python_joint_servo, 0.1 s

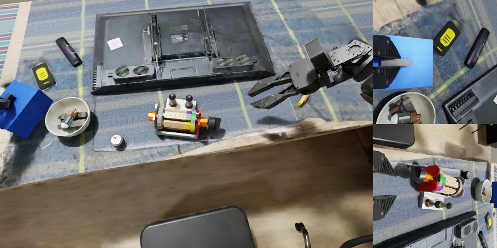R joints -73 -79 74 -103 -49 18 65, 458 -233 142, 6 72 -69, 100 -9 -1, 31. L joints -73 60 -46 -61 5 54 -77, 577 532 145, 40 -23 -89, -51 -86 0, 12. Camera 184 30 691, 38 -7 -92, -17 -98 0
right.servo_j([-1.274, -1.378, 1.291, -1.804, -0.858, 0.317, 1.142])
right.gripper.move(0.031)
left.servo_j([-1.267, 1.053, -0.802, -1.060, 0.083, 0.942, -1.353])
left.gripper.move(0.012)

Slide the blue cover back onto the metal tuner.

right.gripper.move(0.033)
left.servo_j([-1.325, 1.058, -0.830, -1.088, 0.055, 0.951, -1.416])
left.gripper.move(0.000)
